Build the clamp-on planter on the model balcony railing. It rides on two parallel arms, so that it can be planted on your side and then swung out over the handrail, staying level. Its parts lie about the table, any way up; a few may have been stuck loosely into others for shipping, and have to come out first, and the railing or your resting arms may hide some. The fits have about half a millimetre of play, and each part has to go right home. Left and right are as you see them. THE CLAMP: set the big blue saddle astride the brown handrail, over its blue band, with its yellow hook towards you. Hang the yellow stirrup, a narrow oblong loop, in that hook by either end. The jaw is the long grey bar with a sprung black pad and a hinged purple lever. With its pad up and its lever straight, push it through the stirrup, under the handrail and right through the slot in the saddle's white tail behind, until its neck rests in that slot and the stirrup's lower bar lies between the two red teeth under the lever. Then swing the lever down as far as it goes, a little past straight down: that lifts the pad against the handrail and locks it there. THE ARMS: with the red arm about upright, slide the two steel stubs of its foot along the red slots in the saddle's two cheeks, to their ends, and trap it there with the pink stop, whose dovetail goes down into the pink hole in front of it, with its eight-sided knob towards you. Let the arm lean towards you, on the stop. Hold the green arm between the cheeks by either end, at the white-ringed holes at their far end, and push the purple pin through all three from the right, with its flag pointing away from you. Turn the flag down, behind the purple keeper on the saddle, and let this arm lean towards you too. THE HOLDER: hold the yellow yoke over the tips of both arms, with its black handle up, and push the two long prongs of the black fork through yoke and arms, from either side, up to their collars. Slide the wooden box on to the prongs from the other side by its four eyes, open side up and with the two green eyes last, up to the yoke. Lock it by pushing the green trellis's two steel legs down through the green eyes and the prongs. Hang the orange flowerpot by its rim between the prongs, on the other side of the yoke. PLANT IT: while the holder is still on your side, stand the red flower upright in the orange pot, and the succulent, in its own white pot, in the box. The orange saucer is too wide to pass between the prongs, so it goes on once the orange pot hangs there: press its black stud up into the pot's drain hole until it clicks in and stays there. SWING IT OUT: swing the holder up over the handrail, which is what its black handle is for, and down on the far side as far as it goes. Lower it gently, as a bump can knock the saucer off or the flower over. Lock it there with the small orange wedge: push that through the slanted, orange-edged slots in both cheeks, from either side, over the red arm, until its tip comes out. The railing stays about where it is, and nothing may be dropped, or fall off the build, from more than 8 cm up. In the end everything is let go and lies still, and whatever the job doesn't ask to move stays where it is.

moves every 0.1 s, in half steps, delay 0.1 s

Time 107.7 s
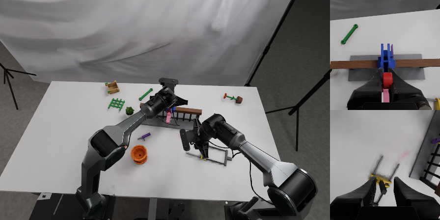C555 R532689331486598516491483598030 L506674382505582557599502487009

R505480487478574552500
R501474496482574553500
R502472502482576553500
R503470507481576555500
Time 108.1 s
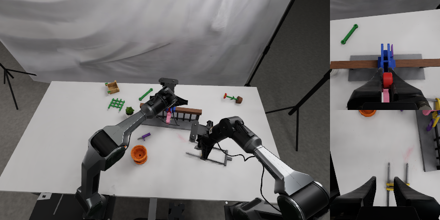C555 R532685329465593514534499594030 L506674382505582557599502487009

R506468510479574555500
R506466512479574555500
R508464510477572556500
R510464510477572556500
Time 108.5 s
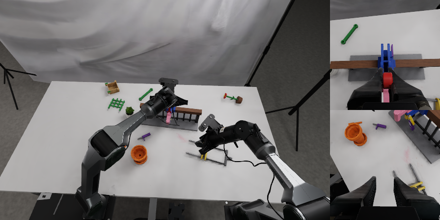C555 R532680331447582523567524571030 L506674382505582557599502487009

R511466507473570557500
R512468503470568559500
R511472498468564560500
R510472494465562562500
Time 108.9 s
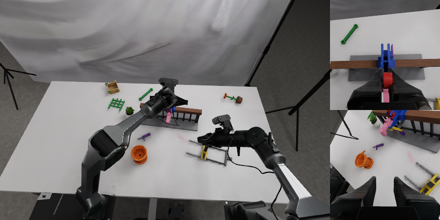C555 R533674333435567535576555535030 L506674382505582557599502487009

R508478492469550556500
R505482489472542549500
R502488490483524531500
R499492494492512517500
